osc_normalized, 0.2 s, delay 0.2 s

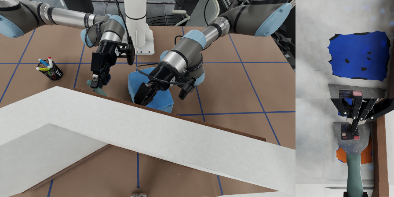R 596 -127 350, 99 -17 0, 0 0 100, 27. L 684 -15 351, 69 -69 -21, 15 -15 98, 1. Camera 803 9 703, -41 7 -91, 6 100 5

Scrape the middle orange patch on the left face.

[0.019, 0.066, 0.000, 0.000, 0.000, 0.000, 1.00, 0.020, 0.063, 0.002, 0.000, 0.000, 0.000, 0.97]
